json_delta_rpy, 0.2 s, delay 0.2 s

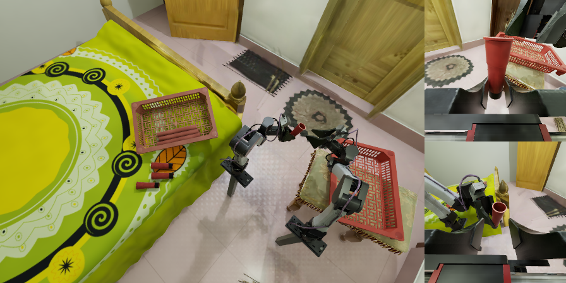R 358 68 264, 2 99 15, 98 1 -17, 61. L 342 144 178, 71 -71 1, -70 -70 16, 34. Camera -429 23 1220, 34 35 -87, 72 -70 0

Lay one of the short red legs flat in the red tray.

{"right": {"grip": 0.71}, "left": {"position": {"x": -1.2, "y": 0.1, "z": -3.0}, "rotation": {"roll": 0.1, "pitch": 0.9, "yaw": -0.2}, "grip": 0.00}}
